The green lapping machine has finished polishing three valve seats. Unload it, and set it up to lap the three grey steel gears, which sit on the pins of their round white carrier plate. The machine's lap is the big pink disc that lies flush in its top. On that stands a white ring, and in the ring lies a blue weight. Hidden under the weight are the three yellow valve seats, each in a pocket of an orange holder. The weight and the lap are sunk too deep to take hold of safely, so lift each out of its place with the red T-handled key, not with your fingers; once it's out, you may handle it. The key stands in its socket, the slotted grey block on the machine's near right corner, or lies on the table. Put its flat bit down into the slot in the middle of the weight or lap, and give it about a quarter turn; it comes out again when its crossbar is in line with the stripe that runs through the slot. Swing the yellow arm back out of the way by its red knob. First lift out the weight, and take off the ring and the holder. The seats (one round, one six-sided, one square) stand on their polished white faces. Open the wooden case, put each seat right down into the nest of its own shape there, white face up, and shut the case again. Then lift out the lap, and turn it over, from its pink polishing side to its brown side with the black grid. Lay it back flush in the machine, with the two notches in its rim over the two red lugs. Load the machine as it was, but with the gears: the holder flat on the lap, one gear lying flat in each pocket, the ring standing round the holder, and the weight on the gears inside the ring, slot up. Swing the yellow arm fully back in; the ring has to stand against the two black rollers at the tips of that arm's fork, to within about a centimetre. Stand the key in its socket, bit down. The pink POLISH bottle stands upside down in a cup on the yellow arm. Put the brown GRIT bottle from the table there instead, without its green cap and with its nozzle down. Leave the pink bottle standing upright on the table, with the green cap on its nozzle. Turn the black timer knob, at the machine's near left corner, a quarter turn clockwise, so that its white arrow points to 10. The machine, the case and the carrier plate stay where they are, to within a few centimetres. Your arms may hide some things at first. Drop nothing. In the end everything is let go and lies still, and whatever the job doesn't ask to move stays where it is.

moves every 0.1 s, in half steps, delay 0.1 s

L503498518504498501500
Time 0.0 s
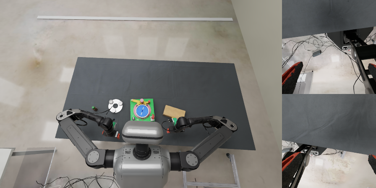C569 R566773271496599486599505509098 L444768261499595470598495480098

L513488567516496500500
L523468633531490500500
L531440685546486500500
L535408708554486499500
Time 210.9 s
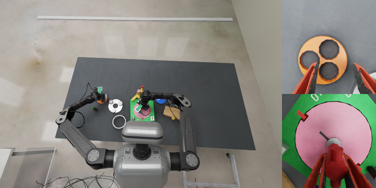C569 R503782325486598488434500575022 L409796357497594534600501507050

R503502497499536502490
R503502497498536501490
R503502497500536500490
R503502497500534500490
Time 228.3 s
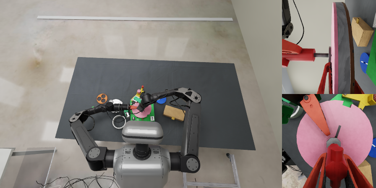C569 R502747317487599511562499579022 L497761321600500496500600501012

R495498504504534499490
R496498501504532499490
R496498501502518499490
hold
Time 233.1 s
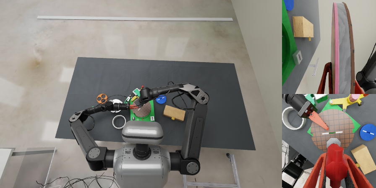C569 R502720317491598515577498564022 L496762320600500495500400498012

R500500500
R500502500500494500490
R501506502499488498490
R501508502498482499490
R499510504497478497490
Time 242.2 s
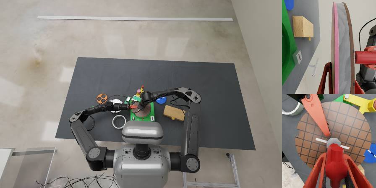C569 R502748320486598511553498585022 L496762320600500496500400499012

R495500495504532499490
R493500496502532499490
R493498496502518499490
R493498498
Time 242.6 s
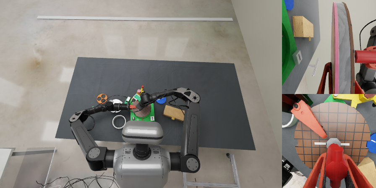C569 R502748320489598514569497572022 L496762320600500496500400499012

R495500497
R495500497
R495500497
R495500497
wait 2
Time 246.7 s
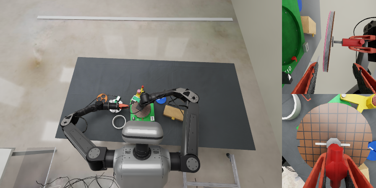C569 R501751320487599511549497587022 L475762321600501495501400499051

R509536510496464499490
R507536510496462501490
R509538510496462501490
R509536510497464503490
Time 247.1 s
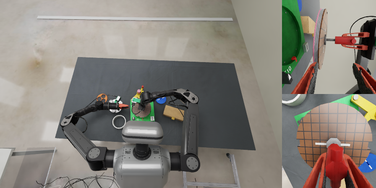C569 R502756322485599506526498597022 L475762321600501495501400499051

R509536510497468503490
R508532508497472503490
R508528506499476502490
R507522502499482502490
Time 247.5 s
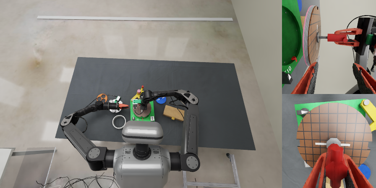C569 R503761324483598502502499600022 L475762321600501495501400499051

R506516500498490501490
R504510501
R502506501
R502504499
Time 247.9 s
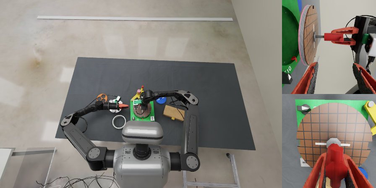C569 R503763324482598500495499600022 L475762321600501495501400499051

R502504499
R501504498
R502504499
hold
hold
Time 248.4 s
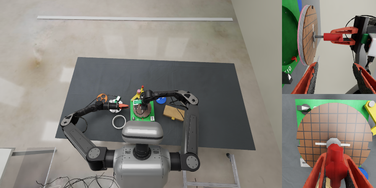C569 R504763324482598500495499600022 L475762321600501495501400499051

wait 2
R500526500
R500574500499502498490
R500590494
R500564484
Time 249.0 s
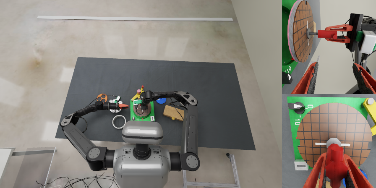C569 R504773326482598502497497600022 L475762321600501495501400499051

R498524484
R497502497
R496498499
R496498499
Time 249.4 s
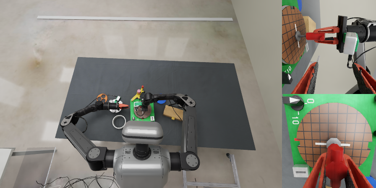C569 R505776324483599499497500600022 L475762321600501495501400499051

R496498499
hold
R496504501
R494508502
R493512498
R492514494
R494510493
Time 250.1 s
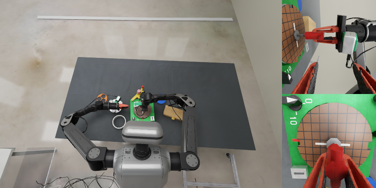C569 R504777324483599500497499600022 L475762321600501495501400499051

R496508493
R498506492
R498508492
R498508494
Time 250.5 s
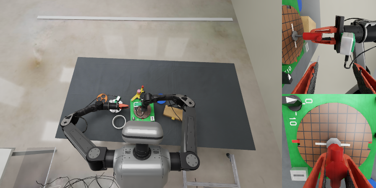C569 R504779324483599500497499600022 L475762321600501495501400499051

R498508494
R496508495
R497508497
R497508497
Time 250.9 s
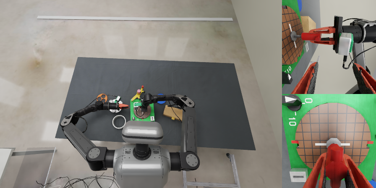C569 R504779324483598500497499600022 L475762321600501495501400499051

R497508497
R497508497
R497508497
R499508496
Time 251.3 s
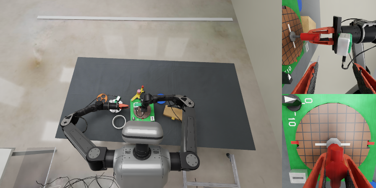C569 R504780324483598500497499600022 L475762321600501495501400499051

R499508498
R498508499
R498508499
R498508499
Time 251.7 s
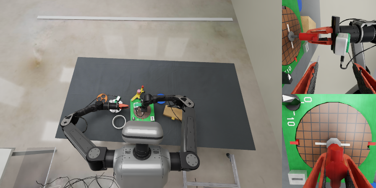C569 R504781324483599500497500600022 L475762321600501495501400499051

R497506497
R497504497
R497504497
R497502497
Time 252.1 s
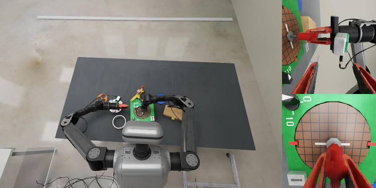C569 R504782324483599500497500600022 L475762321600501495501400499051

R497502497
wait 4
R499500498500484500490
R498498499498468501490
R498496501498466501490
R499496504500466500490
R501498502500466500490
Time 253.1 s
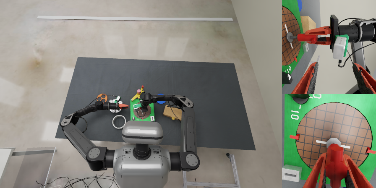C569 R503782324483598496475500597022 L475762321600501495501400499051

R501498502500466500490
R501498502500466500490
R499496502498466499490
R499496502498464499490
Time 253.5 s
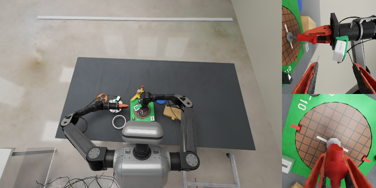C569 R503782324484598491449500586022 L475762321600501495501400499051

R496496501500464500490
R498496501500464500490
R498496501500466500490
R498496499498466501490
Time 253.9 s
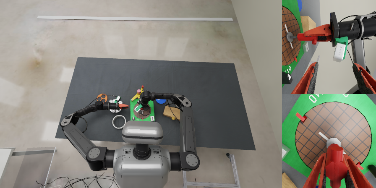C569 R503782325487598487430500572022 L475762321600501495501400499051

R498496499498464501490
R498496499498464499490
R496496499499464498490
R496496499500464500490
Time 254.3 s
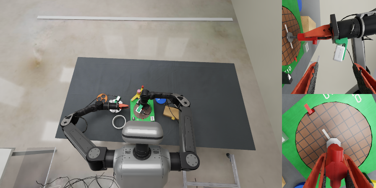C569 R503782325491598484414500551022 L475762321600501495501400499051

R496496499500464500490
R498496499498466499490
R496496499498466499490
R496496499500464500490
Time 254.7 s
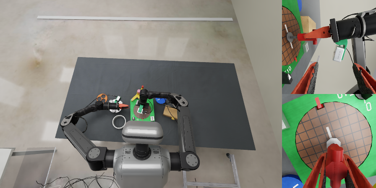C569 R502782325496598481403500525022 L475762321600501495501400499051

R498496499500464500490
R498496499500464500490
R496498499500464500490
R498498499499480498490
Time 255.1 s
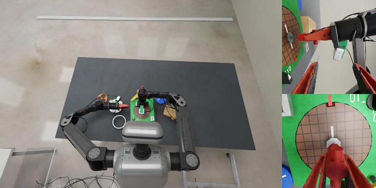C569 R502782325500598481400500498022 L475762321600501495501400499051

hold
hold
hold
hold
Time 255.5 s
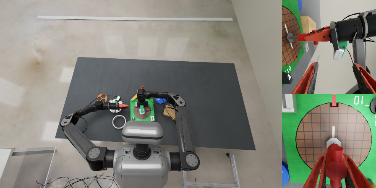C569 R502782325502598481400501496022 L475762321600501495501400499051

R501498502
R501496504
R501494502
R502492499
R502488499
R504486499
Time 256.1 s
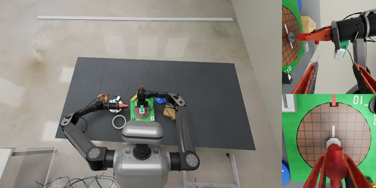C569 R502780325502598481400501496022 L475762321600501495501400499051

R504490501
R504496501
R504500501
hold
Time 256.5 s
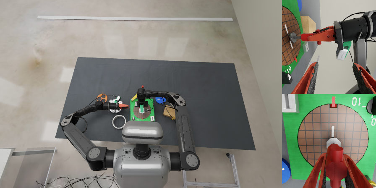C569 R501779325501598481400501495022 L475762321600501495501400499051

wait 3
R513494511500510500490
R542482538500538500490
R576464572502566499490
R603450592502582499490
R606446591502578499490
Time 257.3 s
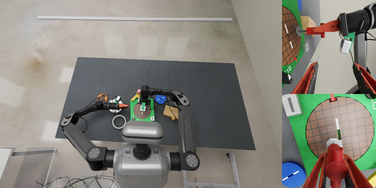C569 R511774333495598480405501532022 L475762321600501495501400499051

R581458569504556501490
R543478536504526501490
R516494512501506502490
hold
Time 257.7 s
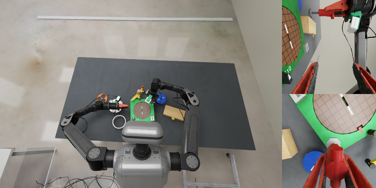C569 R522769342491598484416501554022 L475762321600501495501400499051

hold
hold
R529520523501524502490
R604562567501572502490
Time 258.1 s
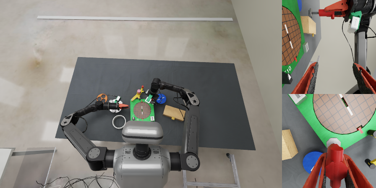C569 R522769343489598484418499557022 L475762321600501495500400499051

R686600593500608500490
R700602575497596497490
R628562528497550497490
R546524500498514499490
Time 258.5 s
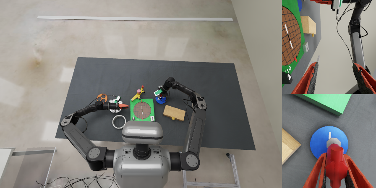C569 R552784356483598493462500593022 L475762321600501495500400499051

R497504497
R493502498
R495502497
R495502497
R496502499
hold
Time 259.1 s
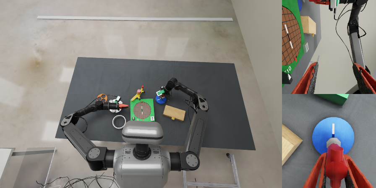C569 R551784356483598493462500592022 L475762321600501495500400499051

hold
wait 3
R499508498
R494522493
R493528491499500498490
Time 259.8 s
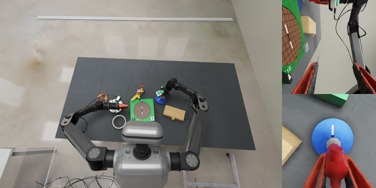C569 R551785356483598494462499592022 L475762321600501495500400499051

R496522493
R496508495
hold
hold
